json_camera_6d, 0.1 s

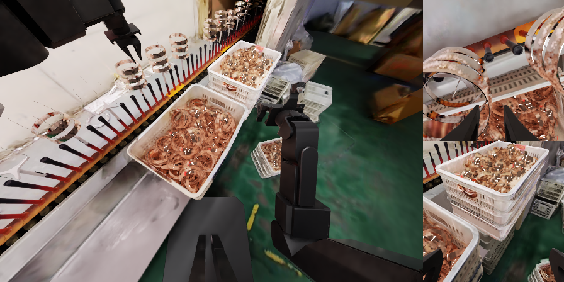R 233 -134 452, -3 -65 76, 100 0 4, 99. L -304 -334 481, 0 42 91, 78 -57 27, 23. Base. Camera 730, 4 -49 -87
{"right": {"position": [0.233, -0.134, 0.452], "rotation": [0.024, -0.763, -0.646, 0.999, 0.000, 0.038], "gripper": 0.099}, "left": {"position": [-0.304, -0.334, 0.481], "rotation": [-0.629, -0.706, 0.324, 0.777, -0.569, 0.268], "gripper": 0.023}, "base": [0.000, 0.000, 0.000]}

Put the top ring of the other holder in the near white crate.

{"right": {"position": [0.233, -0.134, 0.452], "rotation": [0.025, -0.765, -0.644, 0.999, 0.000, 0.038], "gripper": 0.099}, "left": {"position": [-0.304, -0.337, 0.482], "rotation": [-0.628, -0.712, 0.315, 0.778, -0.569, 0.266], "gripper": 0.024}, "base": [0.000, 0.000, 0.000]}
